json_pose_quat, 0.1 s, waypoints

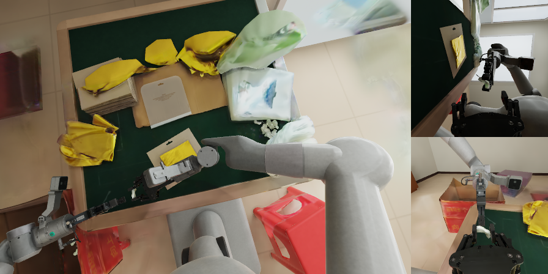R 276 161 122, -19 97 -15, 98 20 1, 25. L 263 223 121, 18 -97 -14, 3 -14 99, 70. Camera 284 -70 703, 19 -4 -98, -24 -97 -1
{"right": {"position": [0.276, 0.161, 0.122], "rotation": [0.503, -0.479, -0.587, -0.416], "gripper": 0.025}, "left": {"position": [0.263, 0.223, 0.121], "rotation": [0.654, 0.752, 0.068, 0.058], "gripper": 0.070}}

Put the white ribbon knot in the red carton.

{"right": {"position": [0.274, 0.172, 0.121], "rotation": [0.503, -0.480, -0.587, -0.416], "gripper": 0.000}, "left": {"position": [0.265, 0.214, 0.122], "rotation": [0.655, 0.751, 0.067, 0.059]}}
